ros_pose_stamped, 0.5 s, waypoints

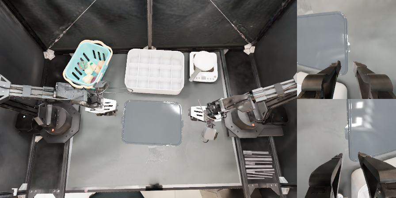R -17 -193 114, 3 34 -94, 8 94 34, 34. L 10 189 119, -4 -35 -94, 9 93 -35, 34. Camera -271 22 1069, 35 -1 -94, -3 -100 0
right_pose: {position: {x: -0.0173, y: -0.1931, z: 0.1140}, orientation: {x: 0.041, y: 0.984, z: 0.172, w: 0.007}}
right_gripper: {position: 0.0338}
left_pose: {position: {x: 0.0103, y: 0.1890, z: 0.1190}, orientation: {x: -0.049, y: -0.983, z: 0.178, w: 0.010}}
left_gripper: {position: 0.0336}

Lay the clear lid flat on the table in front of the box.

right_pose: {position: {x: -0.0185, y: -0.1874, z: 0.1240}, orientation: {x: 0.039, y: 0.983, z: 0.180, w: 0.004}}
right_gripper: {position: 0.0344}
left_pose: {position: {x: 0.0136, y: 0.1861, z: 0.1260}, orientation: {x: -0.042, y: -0.983, z: 0.179, w: 0.005}}
left_gripper: {position: 0.0338}
